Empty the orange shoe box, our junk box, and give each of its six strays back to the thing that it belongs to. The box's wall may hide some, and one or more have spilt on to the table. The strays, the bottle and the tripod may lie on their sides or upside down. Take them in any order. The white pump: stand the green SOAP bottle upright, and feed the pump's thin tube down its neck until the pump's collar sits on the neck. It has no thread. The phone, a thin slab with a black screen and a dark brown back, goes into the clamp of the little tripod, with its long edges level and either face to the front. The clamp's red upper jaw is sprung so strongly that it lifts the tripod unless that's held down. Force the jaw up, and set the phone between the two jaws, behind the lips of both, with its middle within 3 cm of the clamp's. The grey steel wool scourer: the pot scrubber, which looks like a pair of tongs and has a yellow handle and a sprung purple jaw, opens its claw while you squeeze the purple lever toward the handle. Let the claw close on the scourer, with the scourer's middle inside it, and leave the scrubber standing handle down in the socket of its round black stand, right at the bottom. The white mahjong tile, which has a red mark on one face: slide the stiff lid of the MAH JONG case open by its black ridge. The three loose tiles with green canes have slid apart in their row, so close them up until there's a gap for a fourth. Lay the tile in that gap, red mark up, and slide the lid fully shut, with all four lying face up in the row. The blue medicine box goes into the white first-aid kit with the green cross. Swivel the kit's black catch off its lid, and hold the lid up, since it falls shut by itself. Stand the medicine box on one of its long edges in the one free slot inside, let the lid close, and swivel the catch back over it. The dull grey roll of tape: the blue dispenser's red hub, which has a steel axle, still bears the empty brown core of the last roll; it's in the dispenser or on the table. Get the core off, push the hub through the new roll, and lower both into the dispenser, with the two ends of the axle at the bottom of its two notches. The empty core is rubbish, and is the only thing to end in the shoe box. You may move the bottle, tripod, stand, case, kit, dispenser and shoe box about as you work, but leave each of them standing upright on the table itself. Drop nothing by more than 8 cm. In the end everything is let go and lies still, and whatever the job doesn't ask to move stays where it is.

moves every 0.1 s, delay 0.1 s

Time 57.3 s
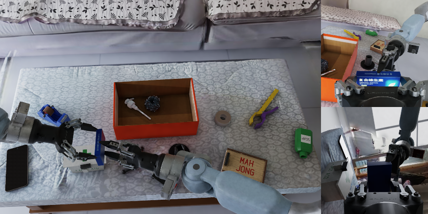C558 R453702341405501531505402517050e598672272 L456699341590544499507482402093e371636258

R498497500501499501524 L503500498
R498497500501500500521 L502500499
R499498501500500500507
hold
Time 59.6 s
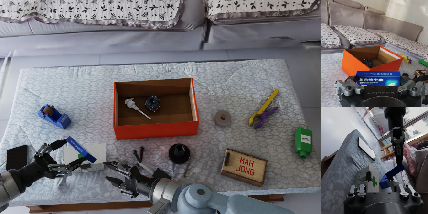C558 R457709326418538543492418557050e605672264 L440699340568530568574475437093e359623223

R500536534486508493500 L491498488494470504500
R500537534486508493500 L492498487493470506500
R500529528489507494500 L493496489493471508500
R501523522492506495500 L495496489493472509500
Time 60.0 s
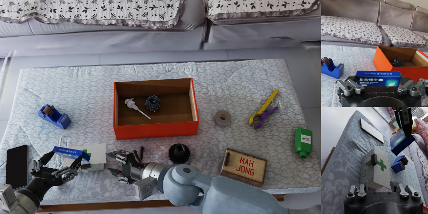C558 R456723338427554542491432572050e595675271 L432700337527541587596479481093e359619218

R501512512496503497500 L502495492495479507500
R501504505 L504493496497485505500
Re499504496 L503495500499493503500e504521510
Re499505495 L506495501e501510500
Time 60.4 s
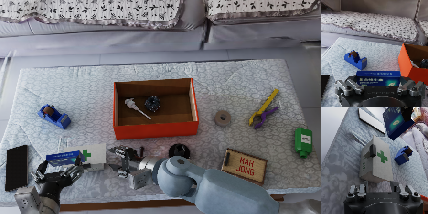C558 R456727342431559542491436576050e591676273 L430699334496549587599489511093e360628226

hold
hold
hold
hold
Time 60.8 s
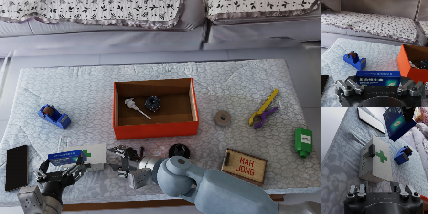C558 R456727342431559542491436576050e590677272 L430699334496549587599489511093e361630227

hold
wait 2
R495502503
R489504506
R487504508
